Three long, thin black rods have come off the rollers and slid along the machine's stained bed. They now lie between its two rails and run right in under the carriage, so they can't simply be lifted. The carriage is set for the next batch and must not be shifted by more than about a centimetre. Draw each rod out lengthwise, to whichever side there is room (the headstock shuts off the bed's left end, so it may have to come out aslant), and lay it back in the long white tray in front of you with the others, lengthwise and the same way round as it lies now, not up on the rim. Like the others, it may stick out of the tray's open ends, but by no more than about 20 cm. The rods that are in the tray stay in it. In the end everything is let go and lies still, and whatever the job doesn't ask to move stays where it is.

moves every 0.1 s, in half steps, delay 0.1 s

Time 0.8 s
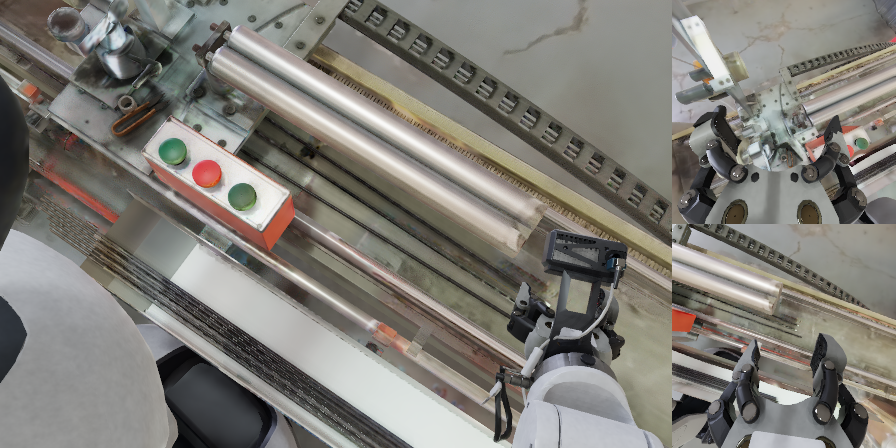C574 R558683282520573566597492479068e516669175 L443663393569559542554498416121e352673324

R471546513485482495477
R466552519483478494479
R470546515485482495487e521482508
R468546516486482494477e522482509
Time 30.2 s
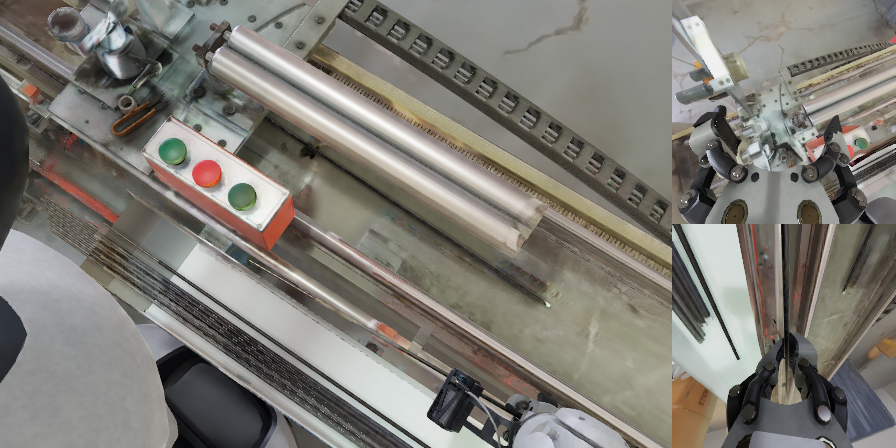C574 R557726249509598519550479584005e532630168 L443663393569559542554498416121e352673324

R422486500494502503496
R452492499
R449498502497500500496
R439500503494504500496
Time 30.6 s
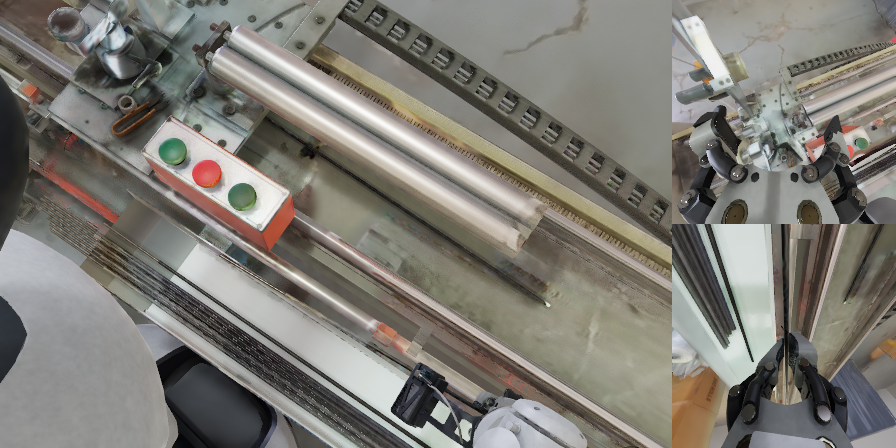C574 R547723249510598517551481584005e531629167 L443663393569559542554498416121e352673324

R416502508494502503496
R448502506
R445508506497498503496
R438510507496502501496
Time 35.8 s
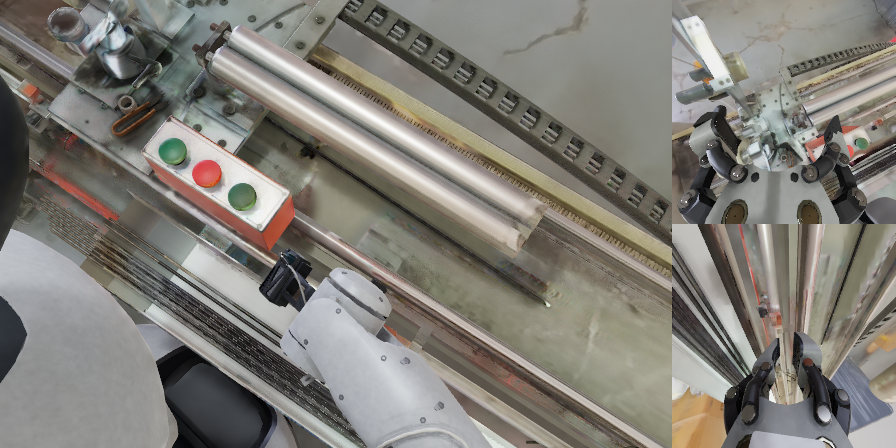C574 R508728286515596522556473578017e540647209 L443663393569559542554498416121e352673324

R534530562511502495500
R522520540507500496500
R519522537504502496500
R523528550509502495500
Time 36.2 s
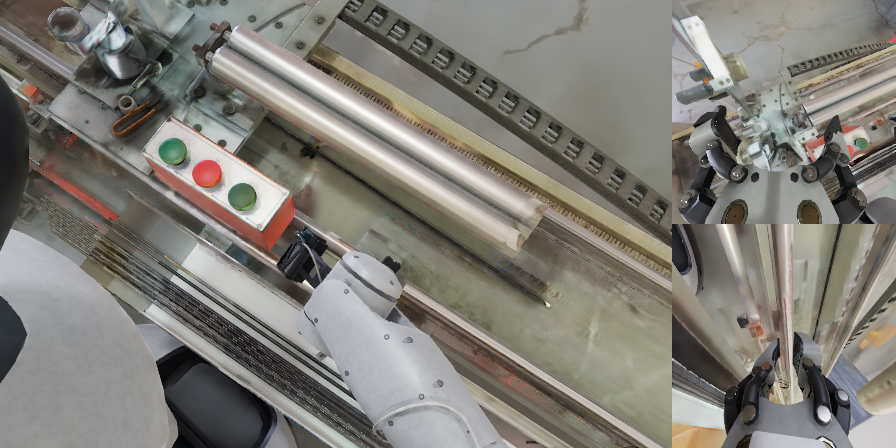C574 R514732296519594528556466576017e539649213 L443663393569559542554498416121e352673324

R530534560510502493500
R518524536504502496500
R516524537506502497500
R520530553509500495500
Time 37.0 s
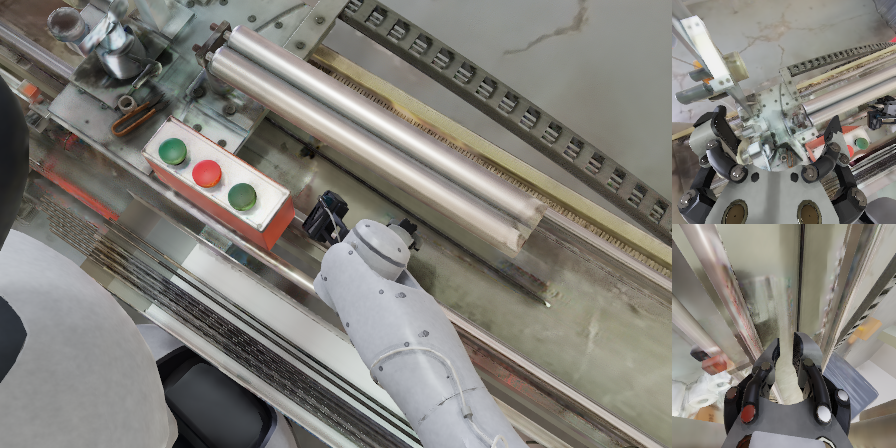C574 R523743315526589537555455570017e533655225 L443663393569559542554498416121e352673324

R510538562507502493500
R502526542
R488522542503498497500
R479526553503496494500e458528543
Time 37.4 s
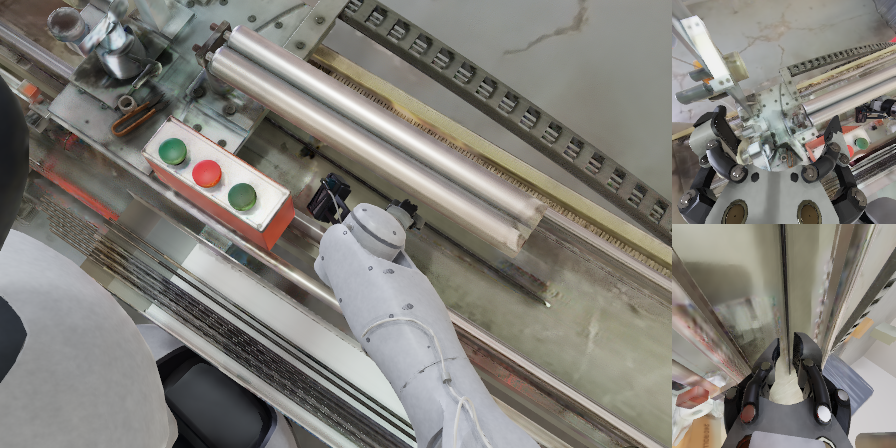C574 R524749325529586541554450568017e528659233 L443663393569559542554498416121e352673324

R470530559503496494500e452530548
R474522542
R484520532
R489522527499500501500
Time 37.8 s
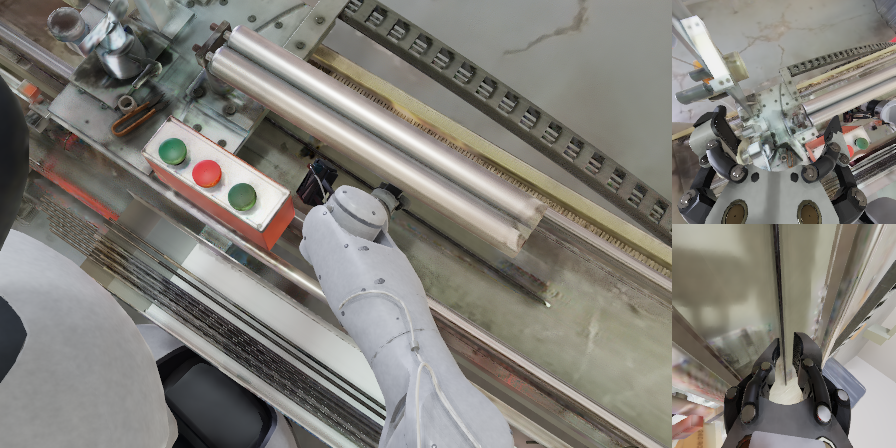C574 R520754334531585543551447568017e521663241 L443663393569559542554498416121e352673324

R488522522496498501500
R488518520
R490516515
R491514511
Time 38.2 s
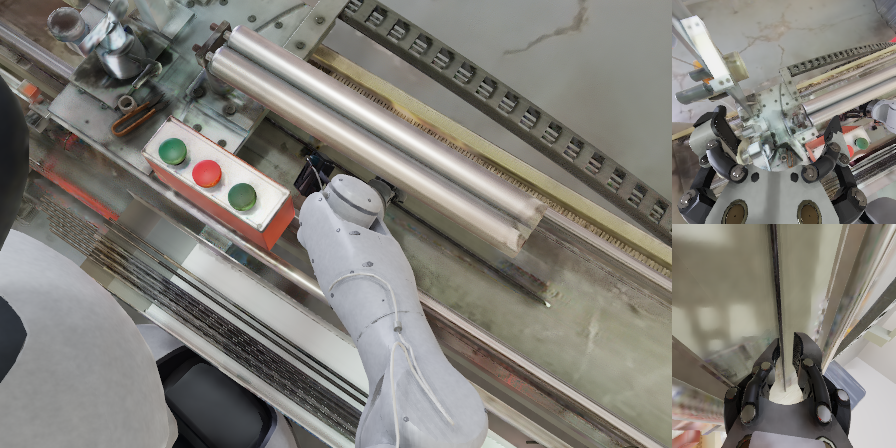C574 R519758338531586541551448569017e516664245 L443663393569559542554498416121e352673324

R493512510499500501500
R494510508
R493508510499498501500
R493508510
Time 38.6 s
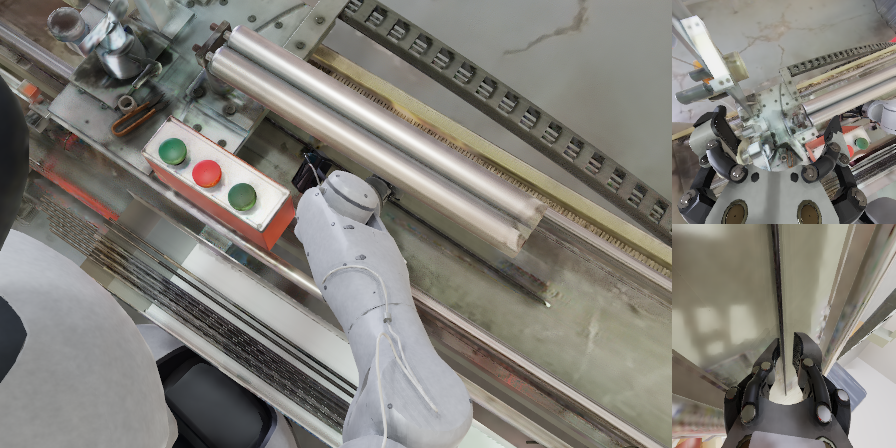C574 R518760340530586541551449570017e513665248 L443663393569559542554498416121e352673324

R496506507499500501500
R497504503
hold
hold
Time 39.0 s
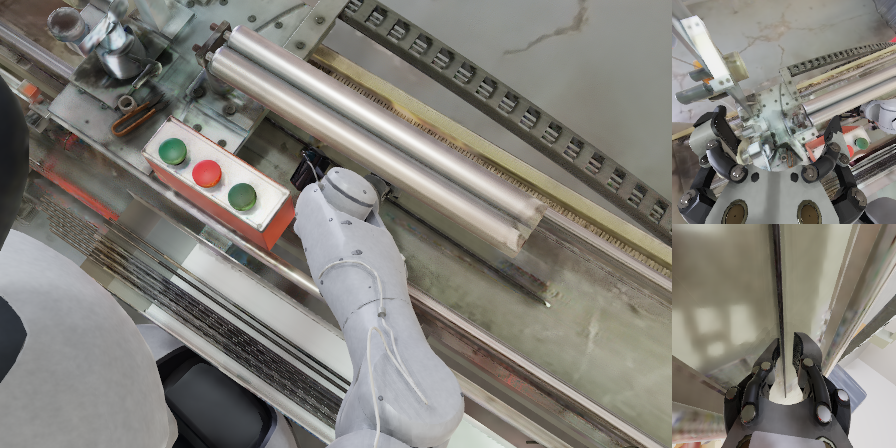C574 R517761341530586540551450570017e512665249 L443663393569559542554498416121e352673324

hold
R494506500497500503500
R493512498493500504500
R493510498494500503500
R498508504497500503494
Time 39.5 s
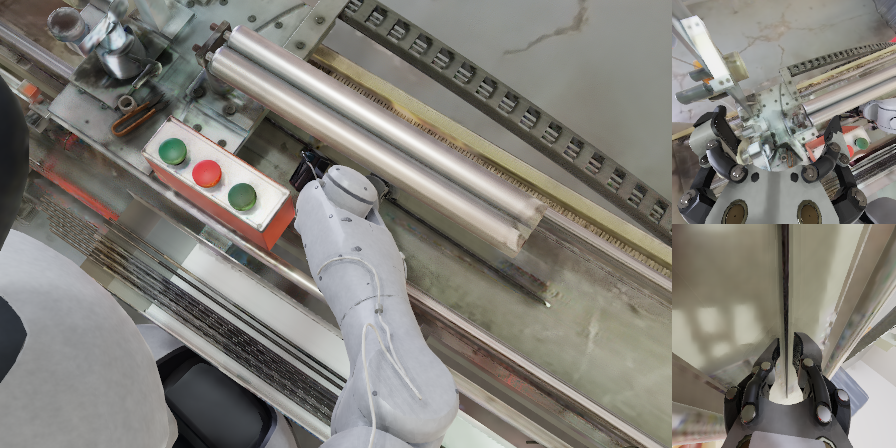C574 R517762340529588538551453572017e510665250 L443663393569559542554498416121e352673324

R501510504496500504494
R504506504497500503495
R503506503
R503508500
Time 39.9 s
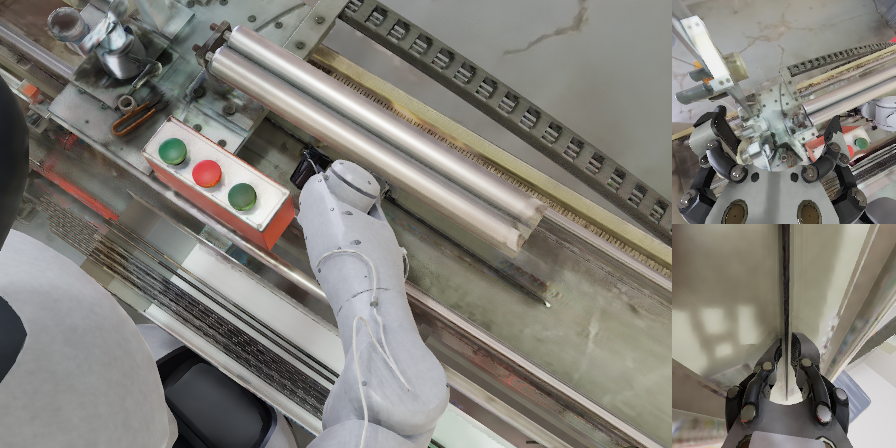C574 R517764341527589536552455573011e508665252 L443663393569559542554498416121e352673324

R500508497499500501489
R499506493499500501489
R500502494
R500502494
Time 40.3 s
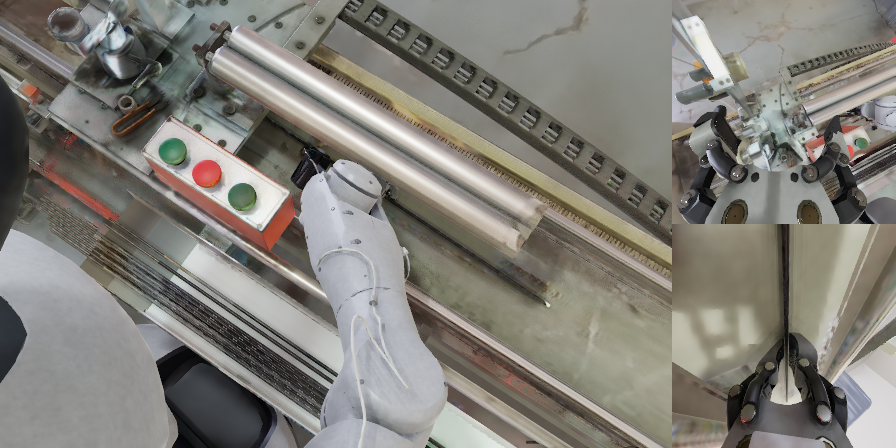C574 R516764341526589536552455573005e508665252 L443663393569559542554498416121e352673324

R502502496
R502502496
R502502496
hold
hold
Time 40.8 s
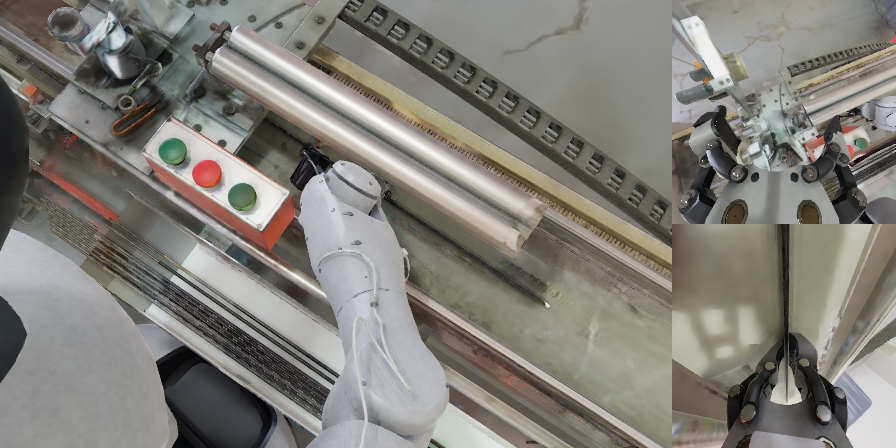C574 R516764341526589536552455573005e509665251 L443663393569559542554498416121e352673324

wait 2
R520494486501502499496
R537486473503502497496
R556484460
R563484459
R565484458
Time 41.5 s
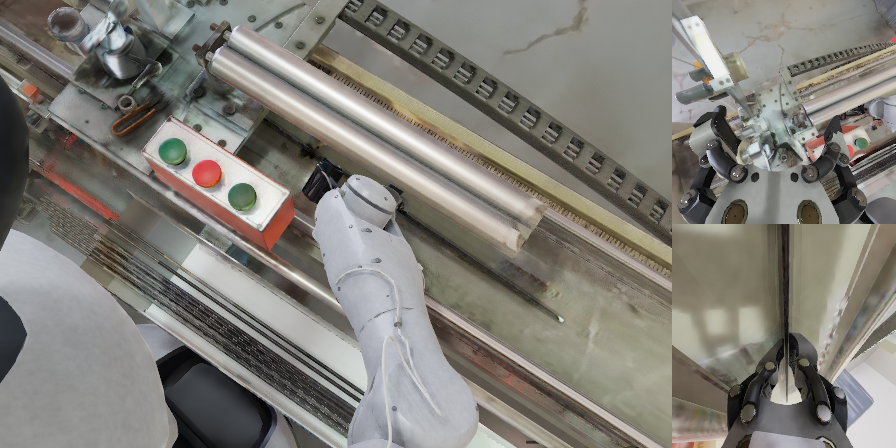C574 R523763334527589536553455572005e516664246 L443663393569559542554498416121e352673324

R542488474
R542490474
R546492467
R565492455500500500496
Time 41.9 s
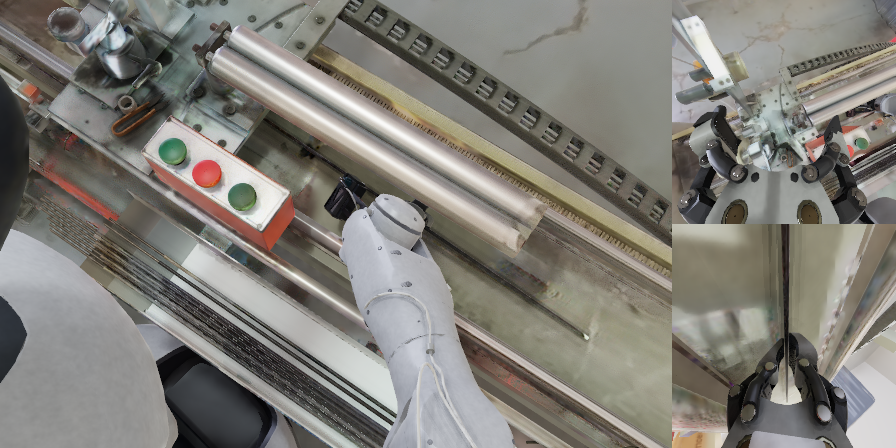C574 R532762327527589537553455572005e523662239 L443663393569559542554498416121e352673324

R545494471
R542492474500500500496
R545492469499498501496
R565492455
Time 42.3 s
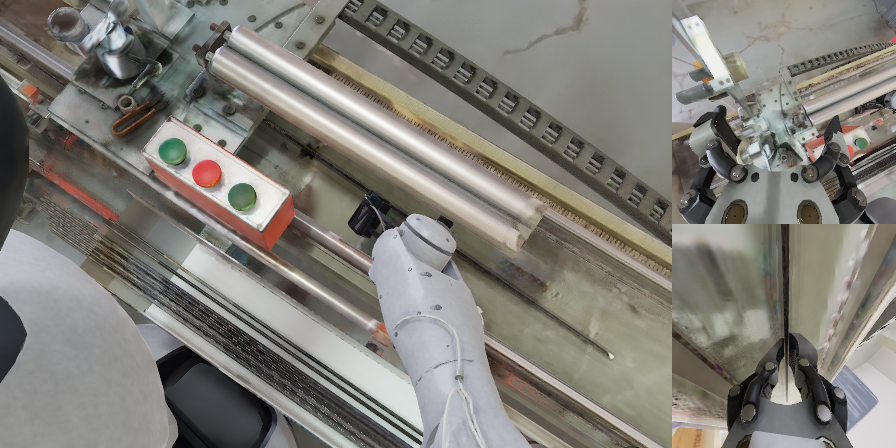C574 R540761320525590536553456572005e528660232 L443663393569559542554498416121e352673324

R545492471e513496468
R540492473500498500496e512498469
R543492467
R563492453497500500496
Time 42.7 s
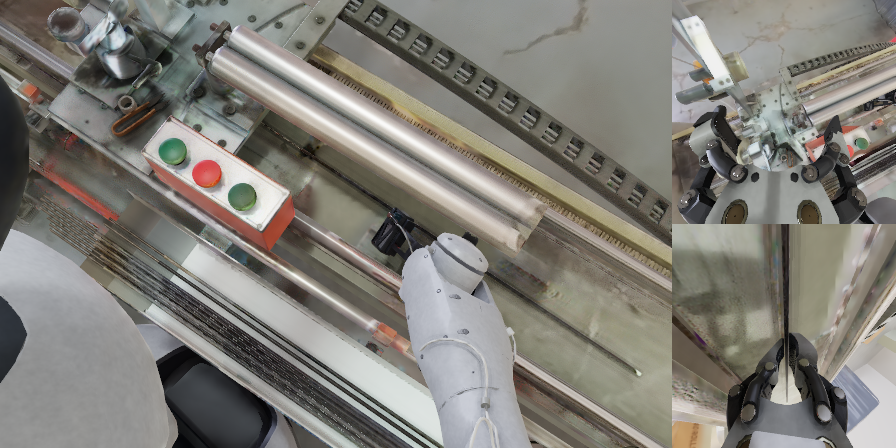C574 R549761312524590535553457574005e531659226 L443663393569559542554498416121e352673324

R545492471
R543492476
R547492469
R563492453499498499496
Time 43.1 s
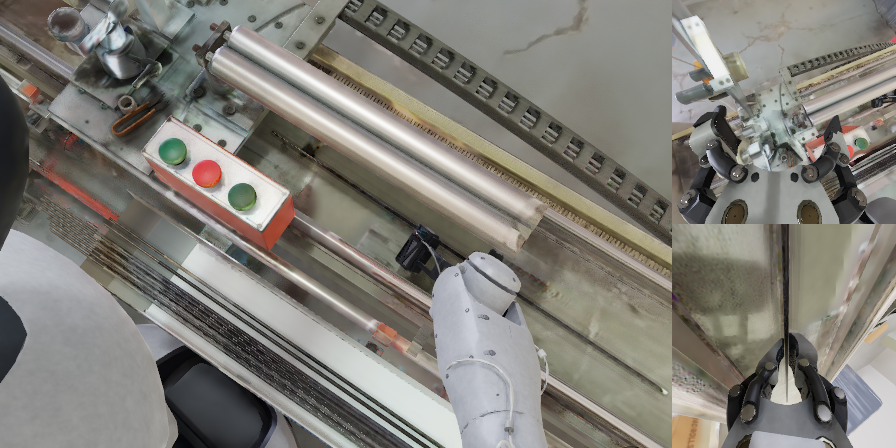C574 R558760305524591534553459574005e534656221 L443663393569559542554498416121e352673324

R545494471
R545492471500500500496
R549492467500498503496
R563492456
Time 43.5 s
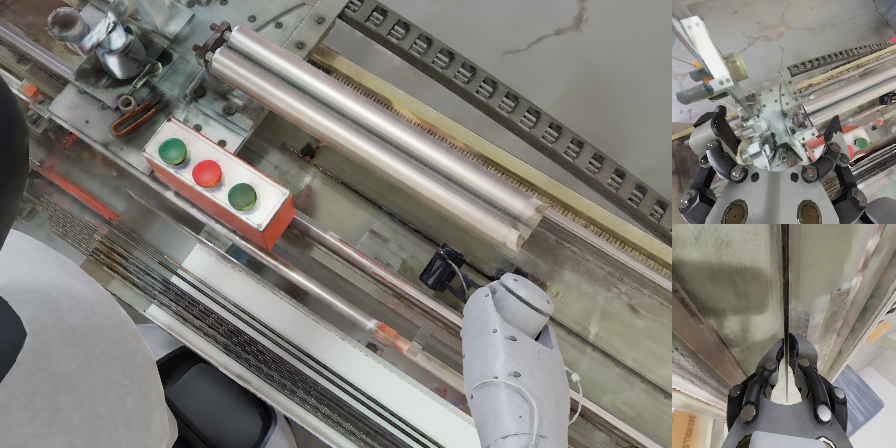C574 R566760298522592533552460575005e536654216 L443663393569559542554498416121e352673324

R546492470
R534492478499500499496
R532494481
R534492481
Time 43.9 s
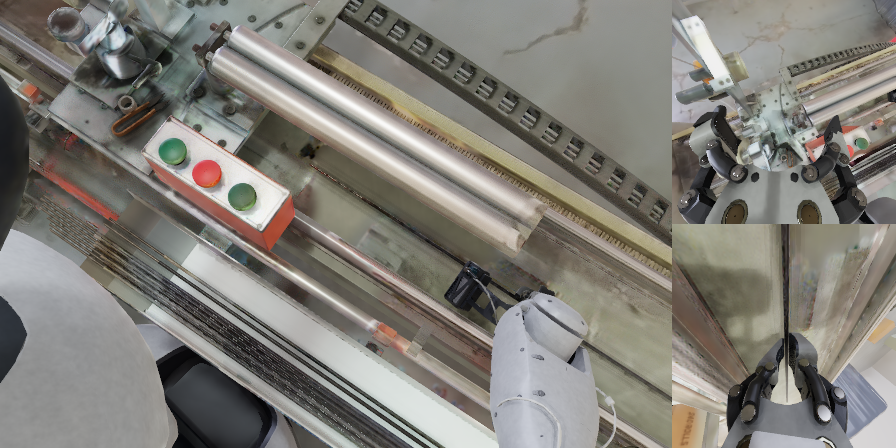C574 R575759291522592532553461576005e537652213 L443663393569559542554498416121e352673324

R526494484499498499496
R520494489
R519494493e499504493
R516494493e499506493
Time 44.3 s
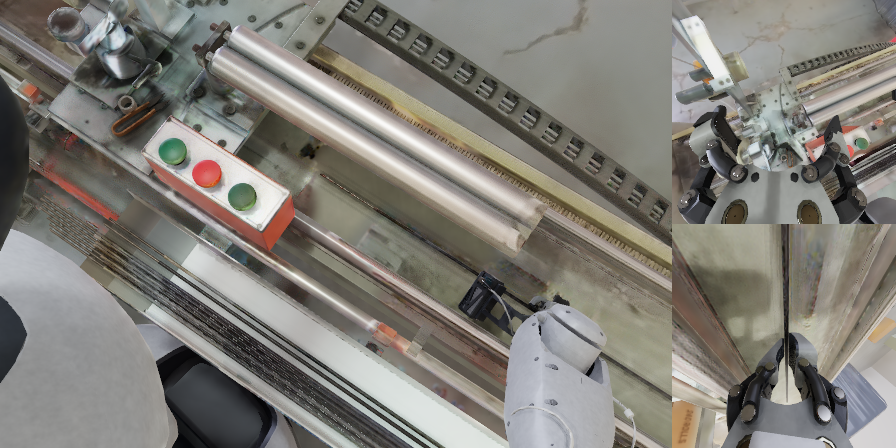C574 R579759288522592531552462577005e538651212 L443663393569559542554498416121e352673324

R513496496
R511496495
R513496496
R513496496
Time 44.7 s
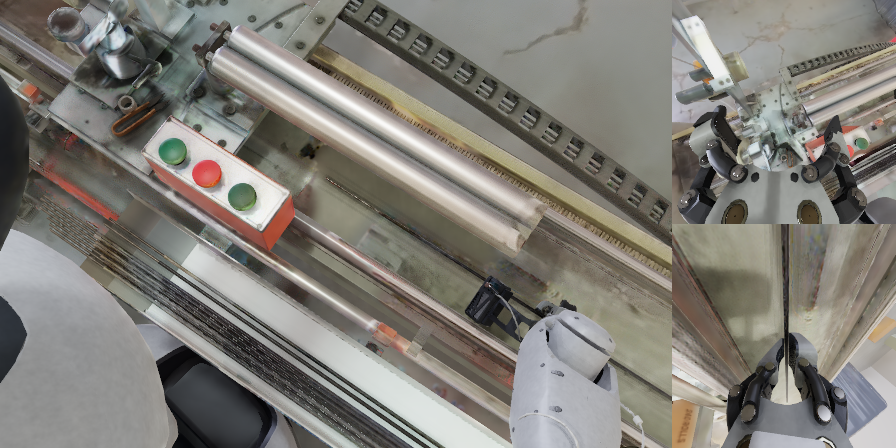C574 R581759286522592531552462576005e537652211 L443663393569559542554498416121e352673324

R508496500
R504496502
R501496504
R501496504
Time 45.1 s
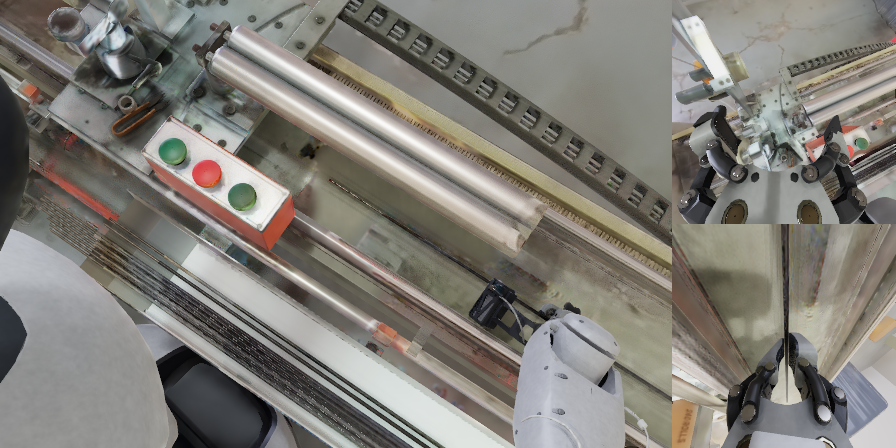C574 R582759285522592532552461576005e538651210 L443663393569559542554498416121e352673324

R501496504
R501496504
R501496504
R500498503
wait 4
R497470465497498503496
R492442428494498506496
R498426402493500504496
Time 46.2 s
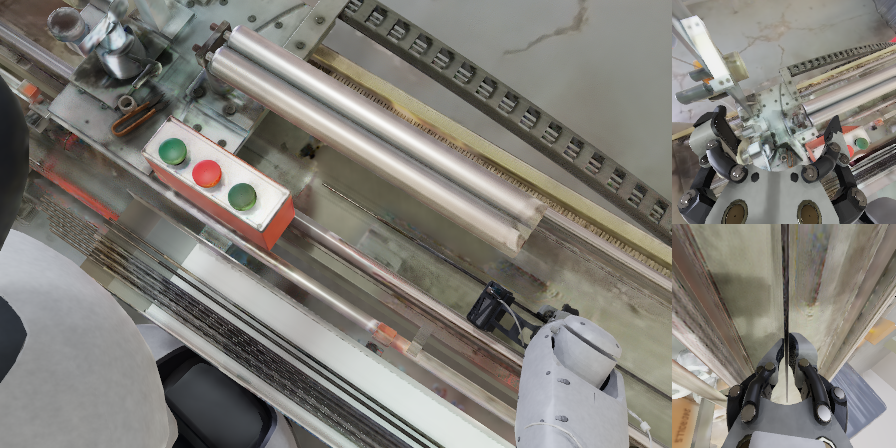C574 R581755282520593531551463578005e538649206 L443663393569559542554498416121e352673324

R495426402494500503496
R482426406496498504496
R477428406494498506496
R464430410493498504496
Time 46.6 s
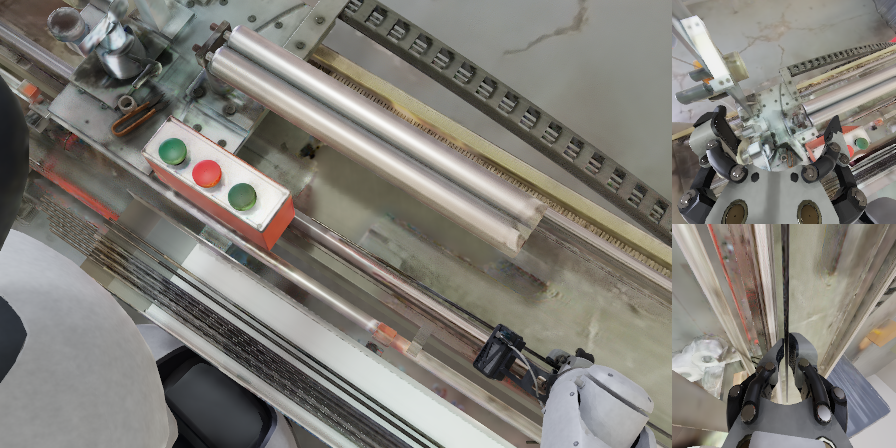C574 R577741263516595527551469580005e538638186 L443663393569559542554498416121e352673324

R454432417494498503496
R443446441496498504496
R447458459496500504496
R443462472
